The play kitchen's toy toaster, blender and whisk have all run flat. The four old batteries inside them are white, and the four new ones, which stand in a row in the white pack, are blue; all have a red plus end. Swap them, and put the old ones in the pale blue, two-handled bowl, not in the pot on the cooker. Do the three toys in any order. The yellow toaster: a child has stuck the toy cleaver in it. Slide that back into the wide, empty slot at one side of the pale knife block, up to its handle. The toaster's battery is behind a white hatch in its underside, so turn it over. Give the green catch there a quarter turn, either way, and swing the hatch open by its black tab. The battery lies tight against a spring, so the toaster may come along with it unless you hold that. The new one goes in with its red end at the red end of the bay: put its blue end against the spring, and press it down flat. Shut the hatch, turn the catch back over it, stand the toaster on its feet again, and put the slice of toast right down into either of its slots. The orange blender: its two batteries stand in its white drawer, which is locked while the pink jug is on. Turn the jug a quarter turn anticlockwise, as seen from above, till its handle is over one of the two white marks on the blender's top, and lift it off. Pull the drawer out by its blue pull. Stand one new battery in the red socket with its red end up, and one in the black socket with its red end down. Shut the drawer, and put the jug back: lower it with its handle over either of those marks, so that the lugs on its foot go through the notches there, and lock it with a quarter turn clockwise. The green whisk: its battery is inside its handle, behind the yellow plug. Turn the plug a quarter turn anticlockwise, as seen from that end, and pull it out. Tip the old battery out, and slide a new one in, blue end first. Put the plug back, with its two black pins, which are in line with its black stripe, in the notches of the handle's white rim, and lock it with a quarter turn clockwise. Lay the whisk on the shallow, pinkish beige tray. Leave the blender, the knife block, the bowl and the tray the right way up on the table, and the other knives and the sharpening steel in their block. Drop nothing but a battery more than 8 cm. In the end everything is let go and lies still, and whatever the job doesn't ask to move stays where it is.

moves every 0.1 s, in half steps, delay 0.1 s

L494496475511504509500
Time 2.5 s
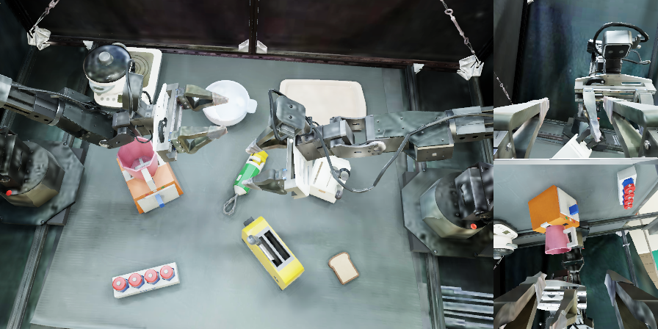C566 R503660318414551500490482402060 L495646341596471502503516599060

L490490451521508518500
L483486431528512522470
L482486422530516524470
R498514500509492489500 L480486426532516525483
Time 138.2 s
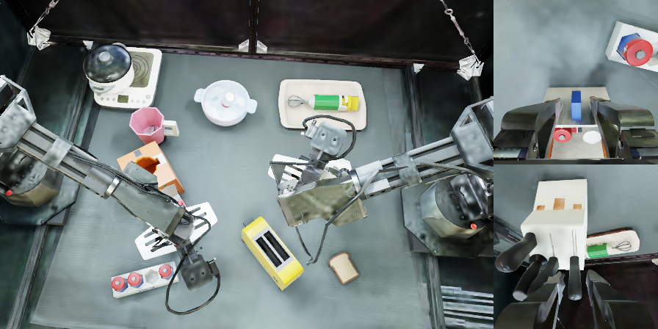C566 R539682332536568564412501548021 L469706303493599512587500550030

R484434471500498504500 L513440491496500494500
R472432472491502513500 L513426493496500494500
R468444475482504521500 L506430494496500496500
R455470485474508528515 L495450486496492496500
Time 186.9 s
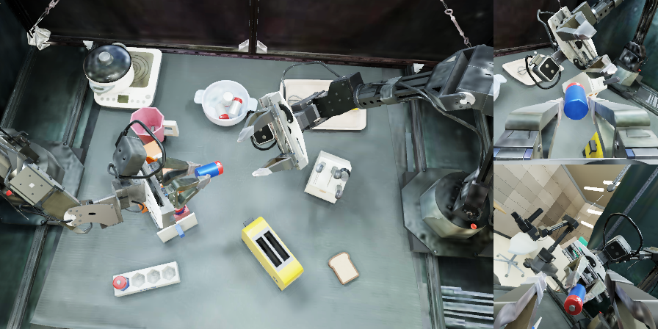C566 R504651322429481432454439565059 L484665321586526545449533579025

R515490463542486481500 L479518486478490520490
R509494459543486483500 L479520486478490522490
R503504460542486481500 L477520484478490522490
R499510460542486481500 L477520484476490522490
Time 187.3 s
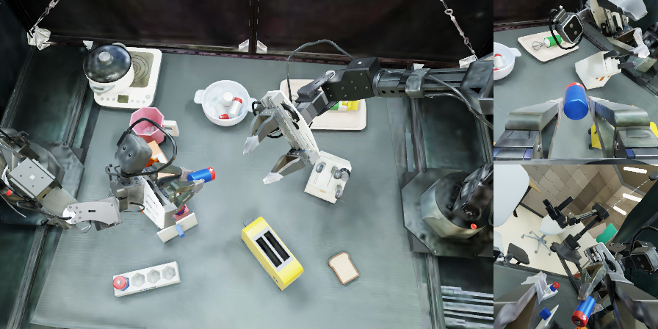C566 R506651315435506424441433545059 L480670319577543547438534571025

R497518464542488481500 L477518486478490520490
R497520466544490481500 L477518488478490520490
R496520468543490483500 L477518490478488520490
R496520468543488483500 L479516492478488522490
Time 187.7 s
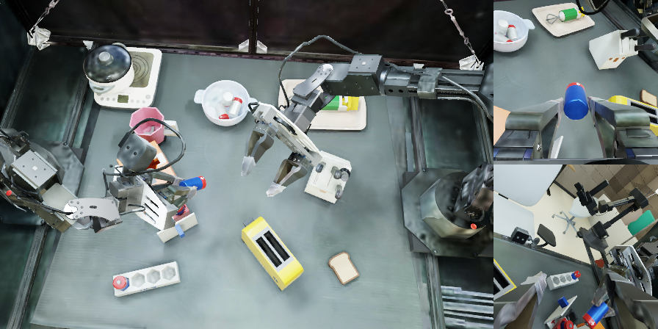C566 R506654309442530424431433526059 L476674317568557545430533564025

R496522468543488485500 L477514492478488522490
R496522468545490485500 L477516492476488520490
R498522468545490487500 L477516492476488520490
R500522470545490487500 L476514494478490520490
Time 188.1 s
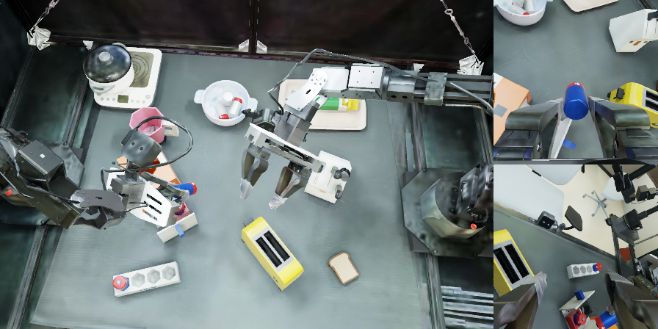C566 R507660302454557432421439502059 L471679316554573541420529553025

R502522472547490490500 L477514492478490522490
R502524474547490490500 L477514490476490522490
R504524476547490492500 L477514490476490522490
R504526478547492494500 L477514490476490520490
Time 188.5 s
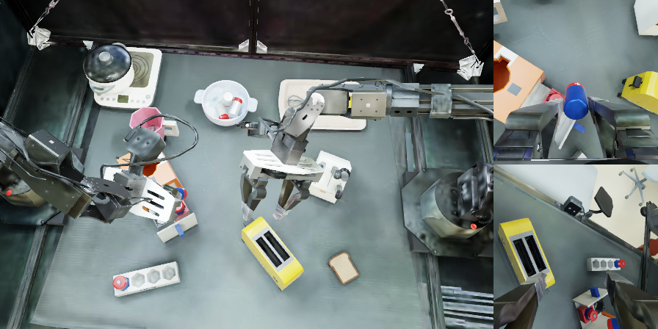C566 R509666296465577447416449481059 L467682316540585534413523544025

R506526478547492494500 L479514490476490520490
R506526480546492496500 L479514490478490520490
R507528483546490498500 L479514490478490522490
R507532483548490498500 L479516490476490522490
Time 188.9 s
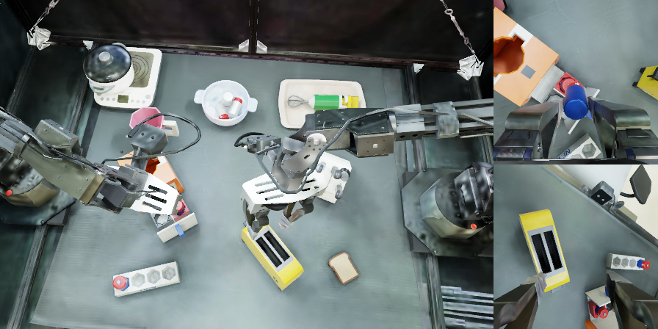C566 R512673292473591468415462464059 L462685315526593525408516536025

R507534485548490498500 L481516491476490522490
R507538486548490498500 L483516491476490520490
R507540488548492498500 L485516491476490520490
R507540492548492498500 L485516491476490520490
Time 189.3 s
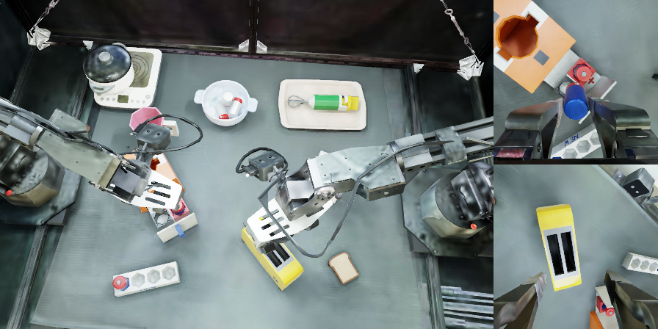C566 R515679290477597490416475453059 L459688314514598515405509530025

R506540494548490500500 L491526491479490518490
R506540496546490501500 L495530492483492515490
R502528498532492502500 L498522494489496509490
R500528502522494500500 L500520494494498504490
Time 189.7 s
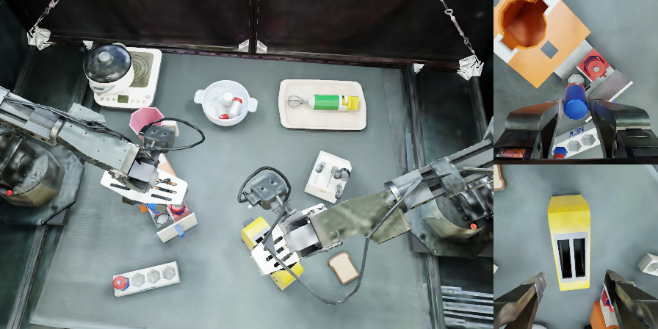C566 R517685288478596515418489444059 L457693314502600505403501524025

R495526508514498501500 L500522496
R495526508512498501500 L498524496
R496524504510498501500 L494524498
R498524502510498501500 L494522498
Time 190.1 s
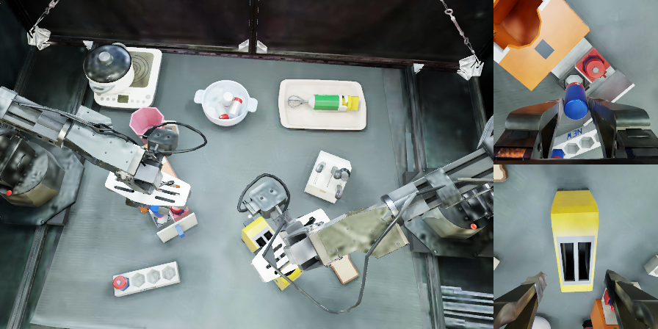C566 R517689289478595522419495442059 L458696313502600504403501524025

R498522502510498501500 L494522498
R498522502508498501500 L494522498
R498520500508498501500 L494518498
R496514500 L494512498
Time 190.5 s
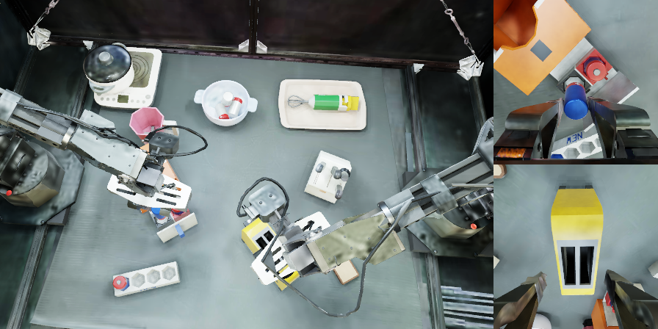C566 R517692290478594526419497442059 L458699313502600503403501524025

R498510498 L494506498
R498508500 L494506500
R498508498 L494506500
R498508498 L494506500
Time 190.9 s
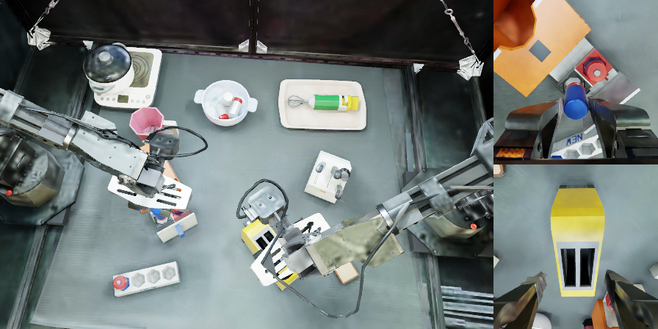C566 R517692290478594527419497441059 L458699313502600503403501524025

R498504498
hold
hold
hold
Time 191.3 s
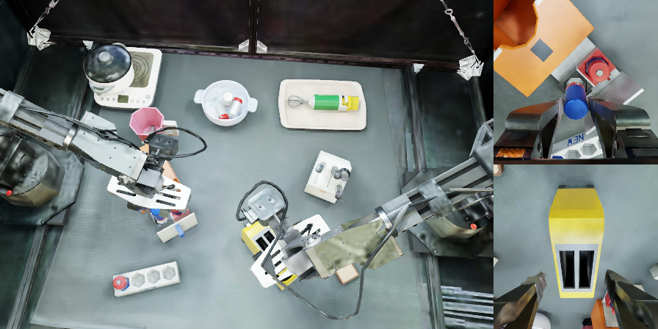C566 R517693290477593528419498441059 L457700313501600503403500523025

hold
R496522506
R491538509
R489544513
R493528514
R493524515
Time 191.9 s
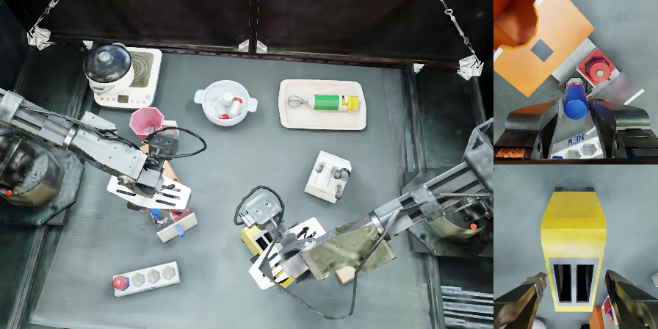C566 R516698290477593527420498440059 L457700313501600503403500523025

R493524514
R493522512
R495518512
R495516512
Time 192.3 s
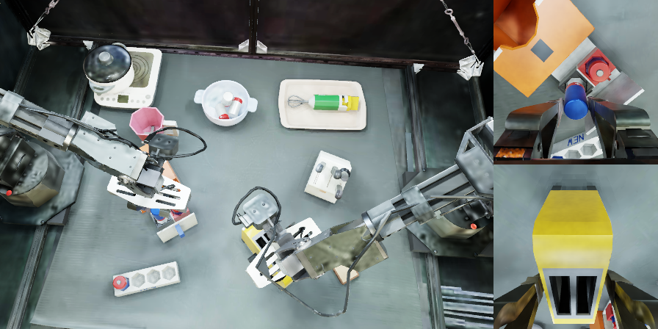C566 R515703291477593527420498440059 L457700313501600503403500523025

R493516514
R495516514
R495516514
R497508510
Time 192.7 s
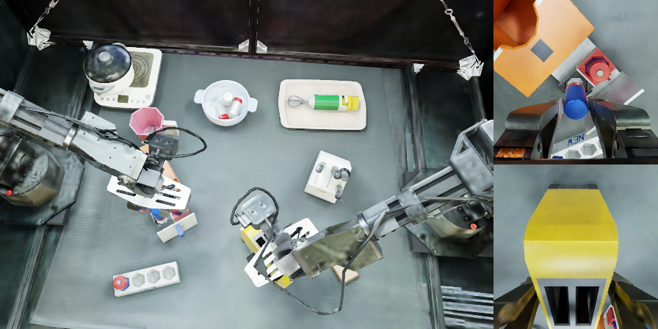C566 R514705292477593527420498440059 L457700313501600503403500523025

R499504510
R499502508
R499500508
R499500508
R499500508
R500500506
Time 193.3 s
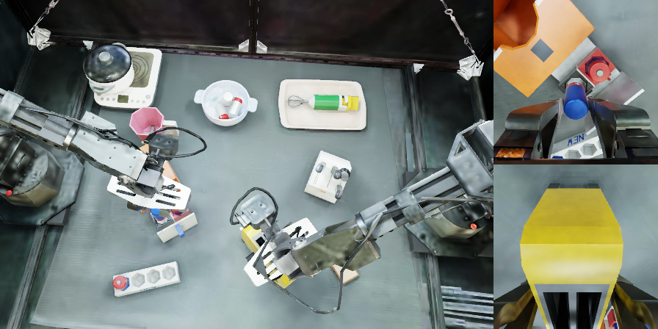C566 R514706292477593528420498440059 L457700313501600503403500523025

R498498504
hold
hold
hold
R500500500498500502460
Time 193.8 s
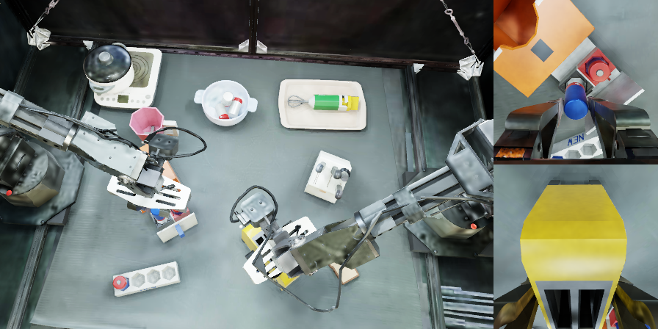C566 R514706293477593528419498441059 L457700313501600503403500523025

R500500498498500502460
R500498498498500502460
R500500500500500502460
R500500500500500500460
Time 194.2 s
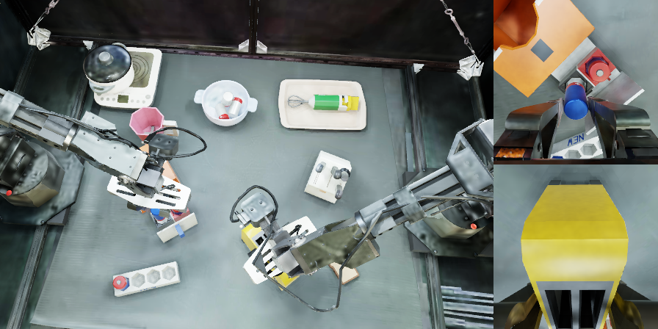C566 R514706293477593527419497441048 L457700313501600503403500523025

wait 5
L500504500
L498512502
L498516502
L498514502
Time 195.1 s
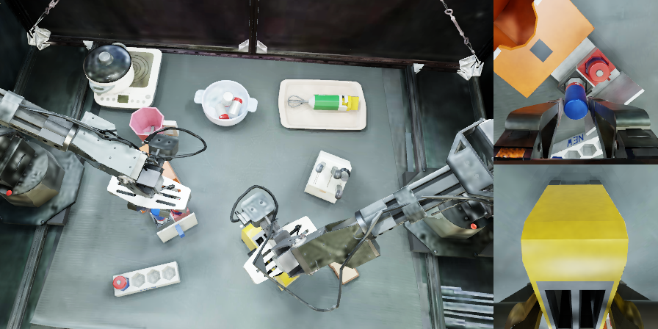C566 R514706293477593527419497441048 L457701313502600503403501524025

L498510504
L498506502
L498506502
L498506502
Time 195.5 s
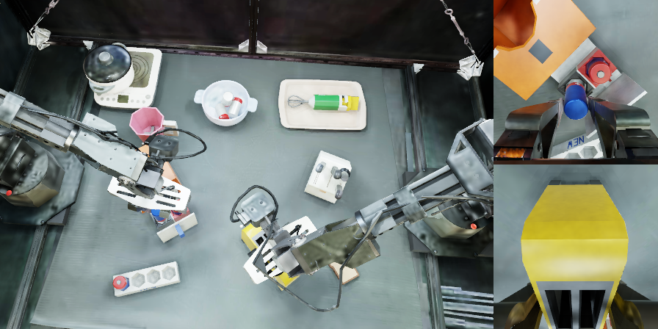C566 R514706293477593527419497441048 L457702313502600503403501524025

L498506502
hold
hold
hold
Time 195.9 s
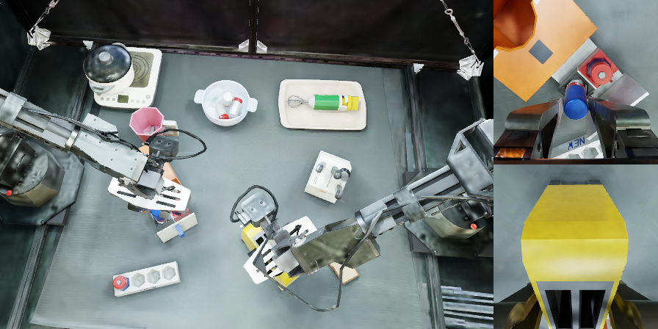C566 R514706293477593527419497441048 L457702313501600503403501524025

hold
L498504502498500498490
L498506502
L500508500498498498490
L500508500
L500514500
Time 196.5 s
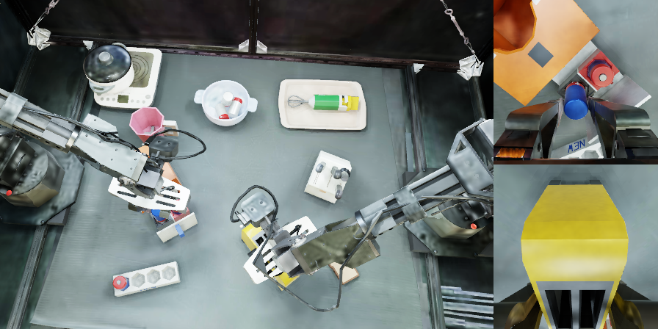C566 R514706293477593527419497441048 L457704313503600502403502523025

L498516502
L498512502
L500512502
L500514500
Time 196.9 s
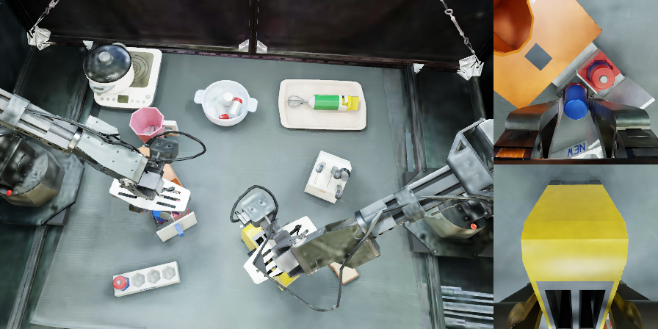C566 R514706293477593527419497441048 L457706314503600502403502523025

L500512500
L498512500
L498514500
L498512500
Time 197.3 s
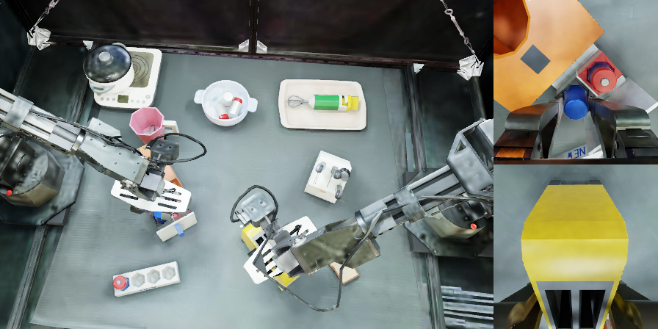C566 R514706293477593527419497441048 L457708313503600502403502523025

L498508502
L496506502
L496506502
L496506502
L496506502
L496504504
L496504504
L496504504
L496502504500500500514
L496502504500500500509
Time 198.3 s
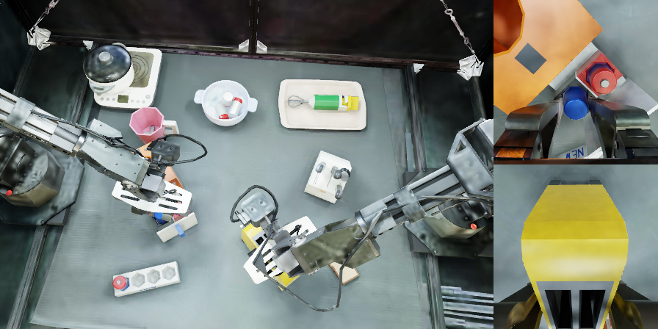C566 R514706293477593527419497441048 L457708313503600501403503523026

L496502504500498502507
L494502504
L500468502500500500500
L506434500500500496500
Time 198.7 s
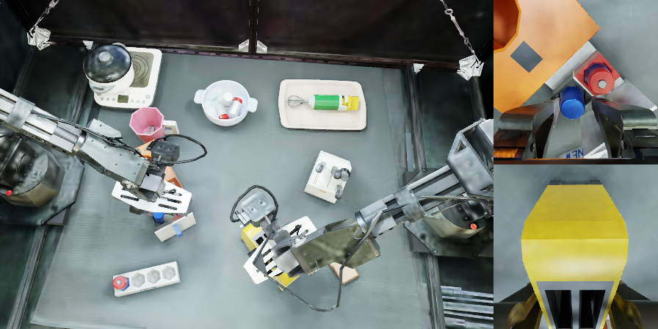C566 R514706293477593527419497441048 L457708313503600502403503523033

L515416493503516492500
L525414482505530486500
L534438473509540489467
L537462463511544491467
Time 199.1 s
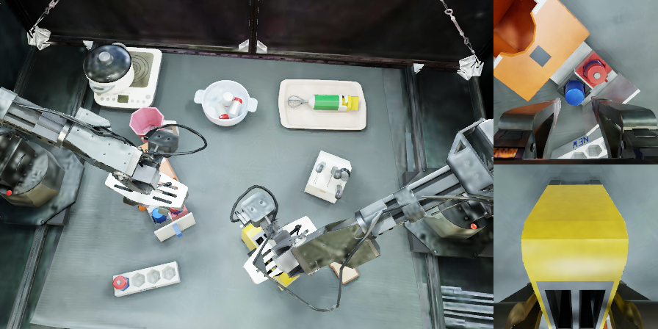C566 R514706293477593527419497441048 L457698314504600505405503532027

L542480455511546491481
L546488453511544489500
L548494451509546489500
L548498451509544487500
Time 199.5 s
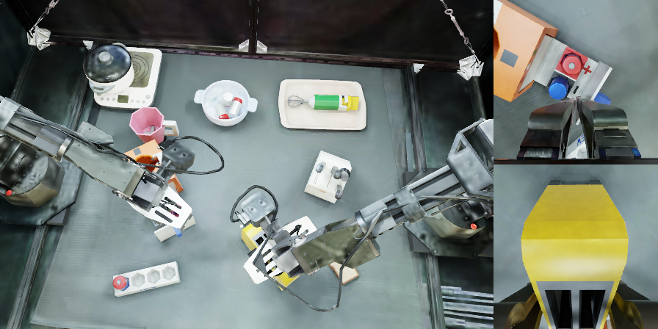C566 R514706293477593527419497441048 L463696309510599511419501558000

L546504451509542487500
L542506453507538488500
L537502459505532490500
L531500466503526490500
